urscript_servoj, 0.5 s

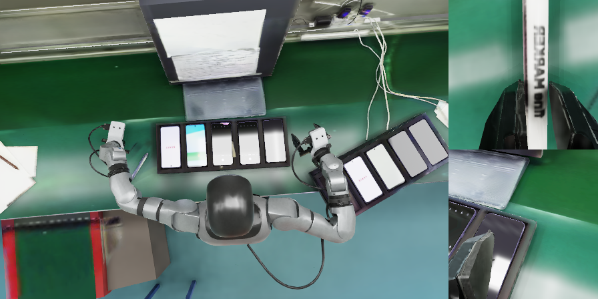R joints 28 -62 -34 -27 64 32 19, 258 -267 149, 81 30 -51, 35 -94 0, 79. L joints -46 79 -45 35 -46 43 -32, 289 404 28, 38 8 -92, -21 -96 -17, 17. Camera 40 26 1257, 15 -1 -99, -7 -100 0
servoj([0.4839, -1.0897, -0.5926, -0.4781, 1.1201, 0.5594, 0.3292]) # right
rq_move(2) # right
servoj([-0.7988, 1.3844, -0.7938, 0.6182, -0.7956, 0.7507, -0.5528]) # left
rq_move(201) # left

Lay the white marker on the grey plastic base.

rq_move(0) # right
servoj([-0.9381, 1.4706, -0.8290, 0.0588, -0.7622, 0.9182, -0.5289]) # left
rq_move(250) # left
